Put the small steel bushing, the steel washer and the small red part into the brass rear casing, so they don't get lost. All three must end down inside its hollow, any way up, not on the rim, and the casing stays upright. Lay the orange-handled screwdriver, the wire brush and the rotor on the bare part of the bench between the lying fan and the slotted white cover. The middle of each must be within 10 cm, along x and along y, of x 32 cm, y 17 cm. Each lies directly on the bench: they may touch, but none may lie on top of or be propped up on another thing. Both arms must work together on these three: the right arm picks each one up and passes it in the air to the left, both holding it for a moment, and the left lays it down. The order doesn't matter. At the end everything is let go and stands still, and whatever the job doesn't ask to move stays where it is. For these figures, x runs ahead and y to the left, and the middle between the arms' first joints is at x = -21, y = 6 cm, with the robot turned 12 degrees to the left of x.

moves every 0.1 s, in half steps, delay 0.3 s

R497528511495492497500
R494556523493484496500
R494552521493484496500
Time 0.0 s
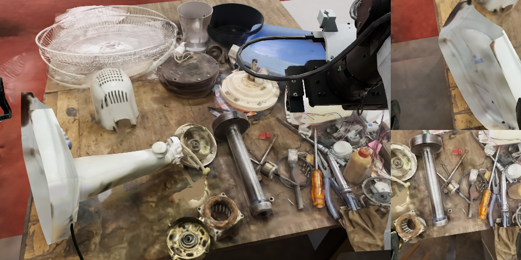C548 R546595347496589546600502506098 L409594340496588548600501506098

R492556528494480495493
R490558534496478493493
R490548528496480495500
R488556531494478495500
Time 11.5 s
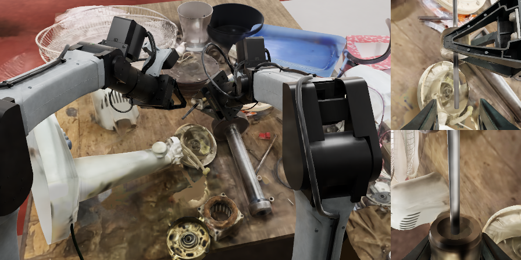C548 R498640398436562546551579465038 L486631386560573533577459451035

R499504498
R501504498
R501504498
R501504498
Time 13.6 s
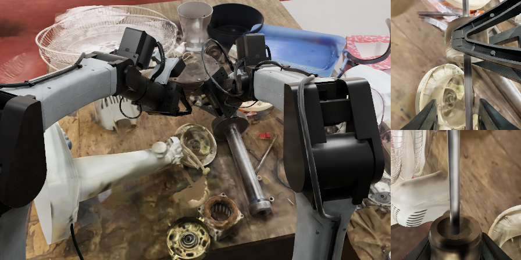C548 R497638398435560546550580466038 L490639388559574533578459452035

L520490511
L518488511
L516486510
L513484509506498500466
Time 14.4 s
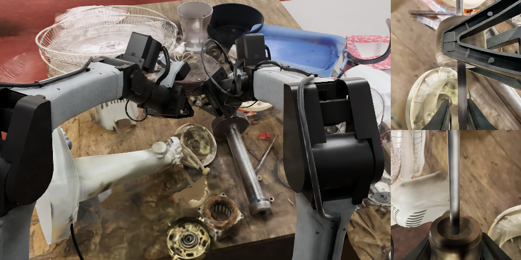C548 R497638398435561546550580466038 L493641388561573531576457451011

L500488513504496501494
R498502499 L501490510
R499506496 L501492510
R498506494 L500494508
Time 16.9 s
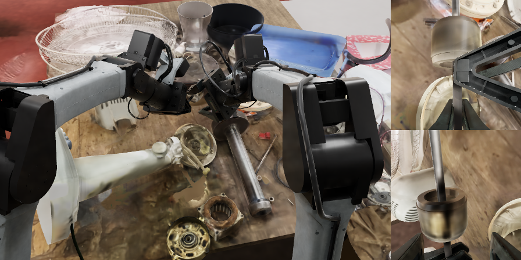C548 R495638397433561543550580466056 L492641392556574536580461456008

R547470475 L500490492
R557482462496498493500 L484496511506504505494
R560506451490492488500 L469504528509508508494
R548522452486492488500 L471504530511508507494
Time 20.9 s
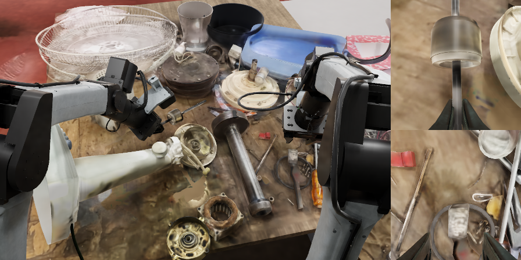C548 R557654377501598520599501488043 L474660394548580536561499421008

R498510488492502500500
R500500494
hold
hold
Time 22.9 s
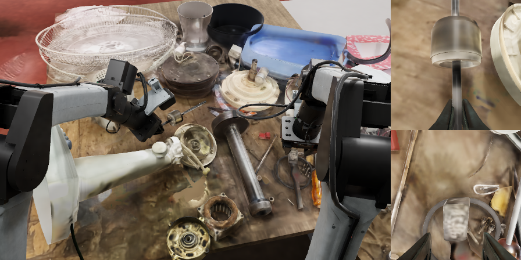C548 R557662373501599513599500487043 L474662393548580537561500421008

R501532502 L499550498494500502516
R499522498 L500552494492500502516
R499512498 L499550490490500503513
R499510496 L494552481485500505500
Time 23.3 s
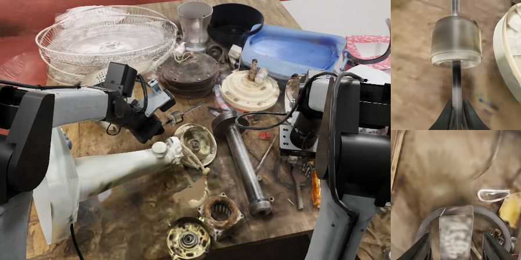C548 R557667374502599515599500487043 L474662395549578539561502421009

R498510494 L493544477485500505500
R498512492 L494528479487500504500
R498510494500498500460 L495516483490500503500
R499506496500498500460 L496510487492500502500
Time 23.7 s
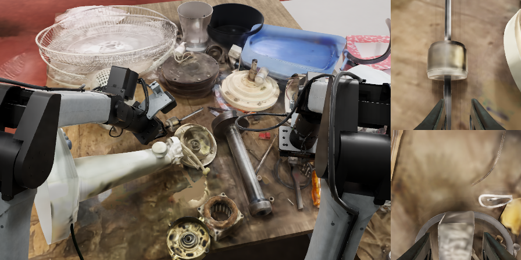C548 R557668374502599516599500487043 L474666396549577540561502421022

R500500500500500500478 L497508490
R500500500500500500478 L498506492
R500500500500498500478 L499504496
L497472497
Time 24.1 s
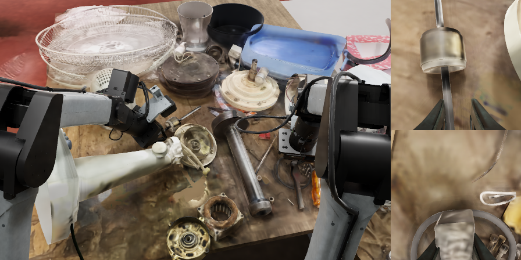C548 R557670373502599515599500487022 L474668394549579537561500421022

L493440496
L493430498
L498396509510500499500
L504360522518500499500
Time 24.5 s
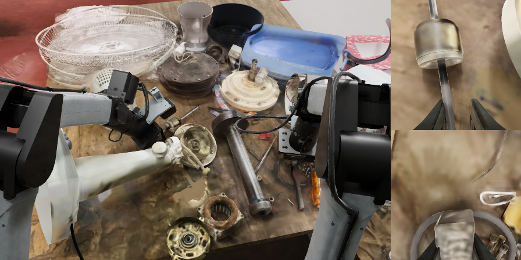C548 R557670373502599515599500487022 L473669393548581534561498421022

L509352529522500497500
R497470505 L516342526525498501500
R494440508 L522346518524496503500
R484418511504510505490 L533362490523494506500
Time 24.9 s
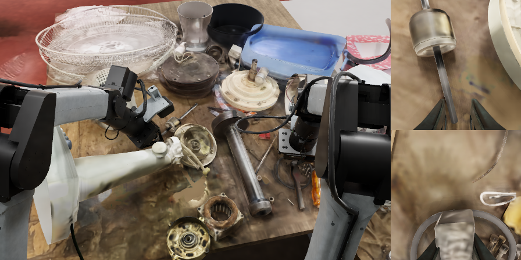C548 R557670373502599515599500487022 L472664390547583531561495421022

R476406511509518508490 L548374467523494508500
R461406503515530514490 L555392448523494508500
R454406499518538518490 L552414438523492506500
R463422501517532516490 L528440462518490505500
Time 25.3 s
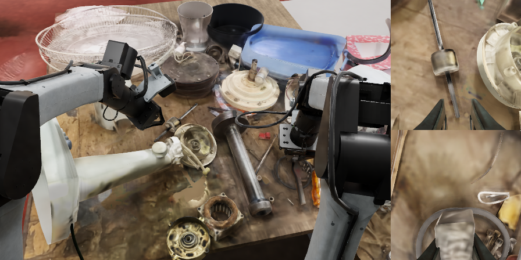C548 R557666375502599515599500487022 L475648391545581537562501421022

R461430497516536518490 L524446470520488504505
R458438492515540521490 L531442470524486503505
R451432490518546524490 L535436458526486503500
R446424493522548525490 L545426455530488501500
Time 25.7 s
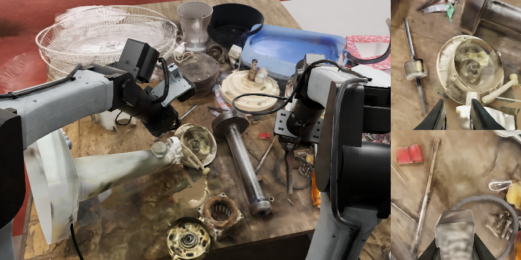C548 R552655375498598522596507474022 L484641380542581540560507421023

R446420500525550526490 L545424461534488500500
R445420504525552526490 L536432466531486499500
R445426504525552526490 L531438470531484499500
R444428502525552526490 L529440472531484499500
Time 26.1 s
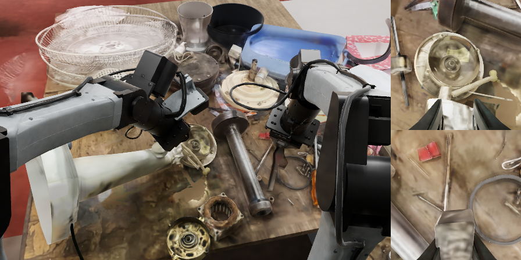C548 R545649373494596528589518457022 L490639370538582544561514422027

R446428502524548524490 L530438474531484499505
R449426505523546520490 L529436477530484497505
R458434506517534516490 L525438480530484497500
R468442503513526509490 L522440483530484497500
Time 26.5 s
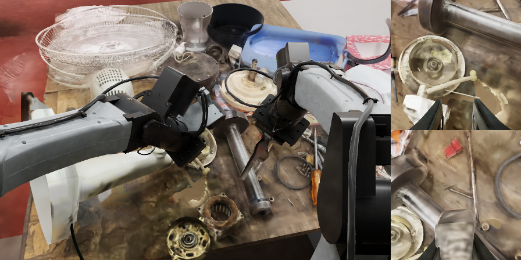C548 R536641372491592537575531442022 L496637361534580550561522424028

R487452504510518505490 L518442484530484497500
R498456507511514501490 L517442487530484495500
R505454509513510500490 L510442497527486492500
R505454509512508498490 L509440502527486492500
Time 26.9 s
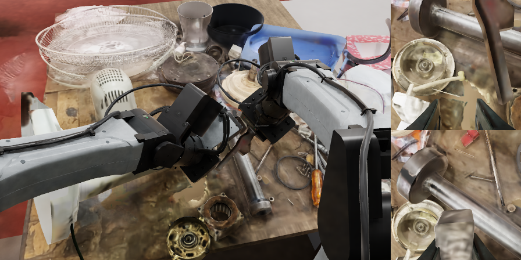C548 R528637372490590542565538434022 L501636354529578556561530427031

R503454510513506500490 L507440504525486492500
R503454510513506500490 L509442502525488492500
R502460508510504499490 L510444499524490491500
R501474504506504500490 L508444500522490491500
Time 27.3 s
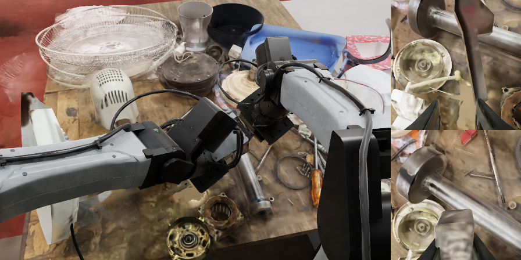C548 R528637372491590542563538432022 L503636351525575561562536430031

R500492500 L506446500522488491500
R499504498 L509444502520490490505
R499506498 L508446500517490488505
R500506500 L506446505517492488500
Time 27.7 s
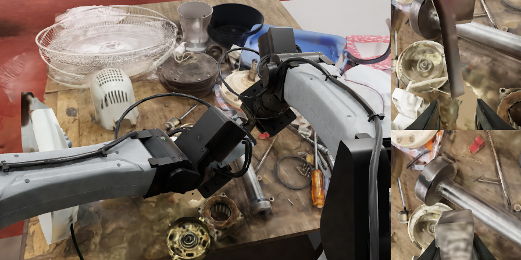C548 R528631373492588547561542433022 L505635349523573564561540432031

R500504500 L502448508516492489500
R498504501 L501448510516492489500
R498504501 L501448510515492487500
R500504500 L503448510515492487500
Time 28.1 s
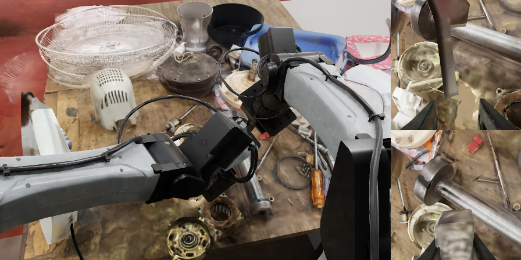C548 R528631373492588547561542432022 L506635347522572566562542433035

R500504500 L502450508515494487500
R500504500 L502454508513494488500
R500504500 L504466507510496491500
R500504500 L504484505505498496500
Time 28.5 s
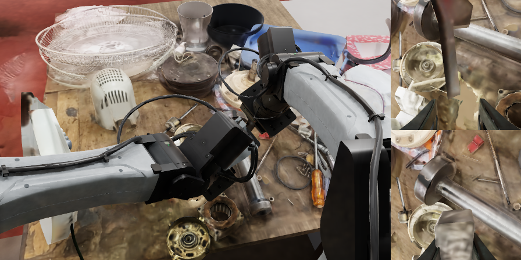C548 R528631373492588547561542433022 L505633348522571567563542435035

R500504500 L503498503
R500504500
R500504500
R500504500
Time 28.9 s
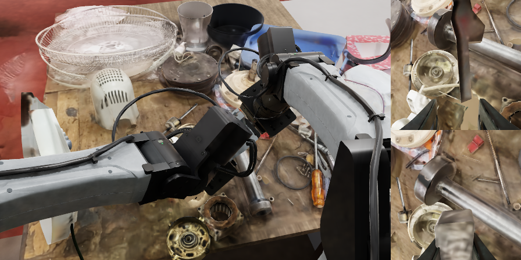C548 R528631373492588547561542433022 L505628348523566571566543439035

L513506509500500500500
L524510516500498500500
L530516524499496498500
L529520527
L518518520
L514516519
L512514519
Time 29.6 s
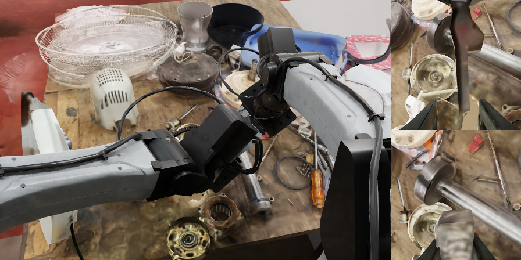C548 R528631373492588547561542433022 L508629350523566572567542439035

L513514521
L512518519
L509518522
L506516521
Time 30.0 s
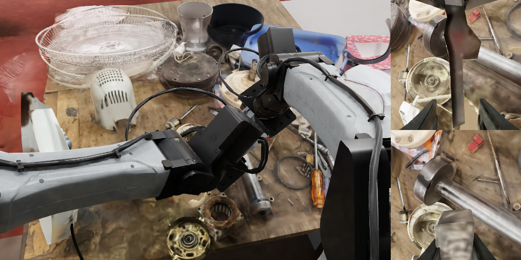C548 R528631373492588547561541432022 L510630352523566572567542439035

L504516520
L506514519
L507512517
L506512513
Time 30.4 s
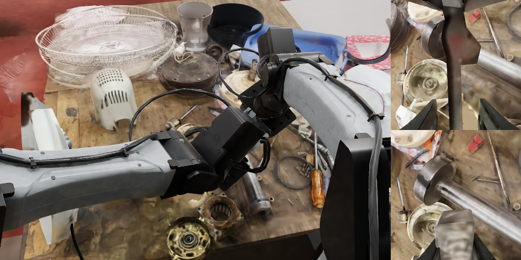C548 R528631373492588547561541432022 L511632353523565572568542440035

L503512511499500502465
L503512510499500502465
L503512510499500502487
L503512510
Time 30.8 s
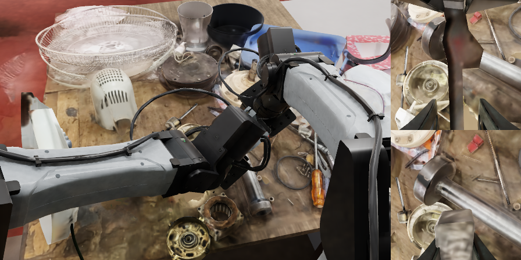C548 R528631373492588547561541432022 L512632354523565572568542440025

L500510508
L500504506
L499504502
L498504501
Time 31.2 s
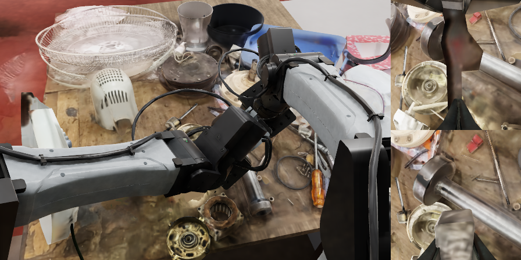C548 R528631373492588547561541432022 L512633355523565572568542440000

L498504499
L498506499
L498506499
L498506499
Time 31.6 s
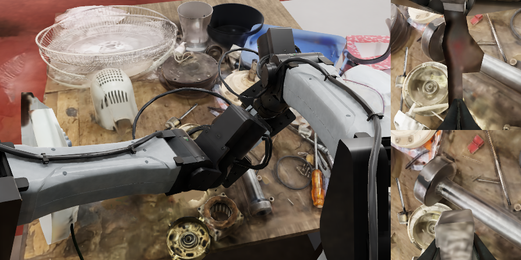C548 R528631373492588547561542432022 L512633356523565572569542441000

L498504499
L498504499
L498504499
L498504499
L498504499
L499504498
L499504498
L498504499500500500534
L498504499500500500534
L498504499501500502521
R501496502 L499504498
R499496504 L501504496
R500496506 L501502496
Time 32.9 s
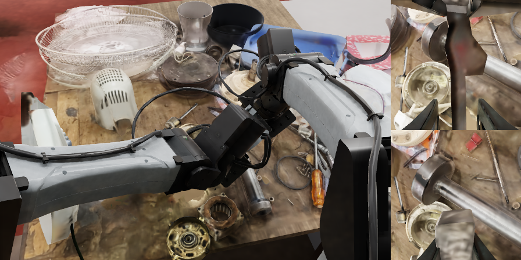C548 R528632372492589546561541432022 L512633356523565572569542441034

R500496506
R499496504
R499496504 L501502504
R499496504 L500506508
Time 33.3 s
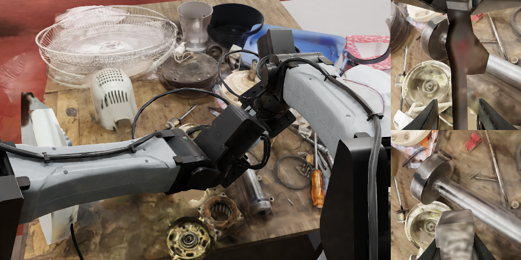C548 R528632372492589545561541432022 L512634356522566572568542440034

R499496504 L500506508
R501496504 L500506508
L501506510
L501502510501500498467
L500502508501500498467
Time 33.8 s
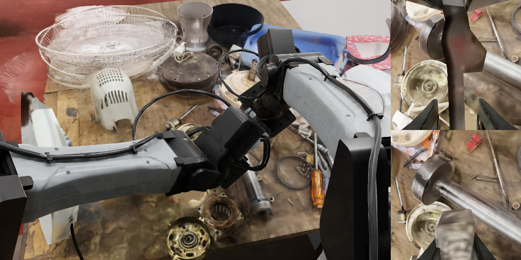C548 R528632372492588546561541432022 L512635356522566572568543440034

L500500506499500498487
L500500506499500498487
L500500506499500498487
L500500506
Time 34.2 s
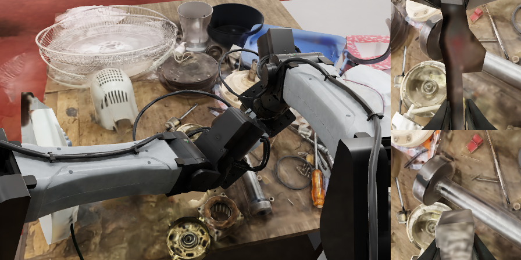C548 R528631373492588546561541432022 L512636356522565572567543440014

L500500506
L499500504
hold
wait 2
R498500499499498498520
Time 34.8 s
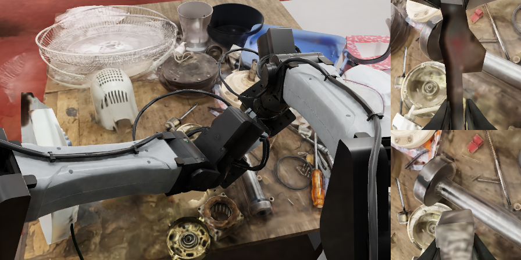C548 R528631373492588547561542432022 L512635357523565572567544440014

R499500498499498498520
R499500498499498498517
L503498497
L506496492
